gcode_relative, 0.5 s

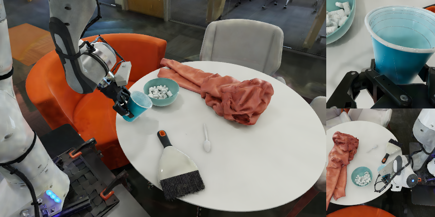R 415 96 63, 37 -38 -85, -70 -71 1, 68. Camera 28 -496 701, 51 54 -67, 72 -69 -1

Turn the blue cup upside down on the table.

G91 G1 X8.3 Y-7.7 Z-9.0 A14.1 B13.8 C1.7 S67.3
